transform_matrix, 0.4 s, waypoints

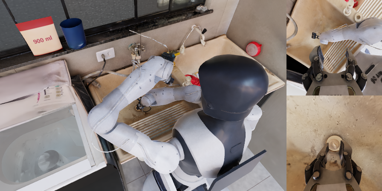R 566 80 25, 44 15 -88, 35 -94 1, 32. L 354 18 508, 35 -40 -85, -79 -62 -3, 74. Camera -223 436 1261, 56 -28 -78, -44 -90 0
right matrix: 0.826 0.346 0.445 0.566 0.310 -0.938 0.153 0.080 0.470 0.012 -0.882 0.025; gripper: 0.032
left matrix: 0.513 -0.785 0.346 0.354 -0.675 -0.619 -0.402 0.018 0.530 -0.027 -0.848 0.508; gripper: 0.074

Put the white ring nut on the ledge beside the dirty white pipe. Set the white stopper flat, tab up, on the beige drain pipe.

right matrix: 0.822 0.351 0.447 0.566 0.313 -0.936 0.159 0.079 0.475 0.010 -0.880 0.023; gripper: 0.048
left matrix: 0.514 -0.785 0.347 0.354 -0.675 -0.619 -0.402 0.018 0.530 -0.027 -0.848 0.508
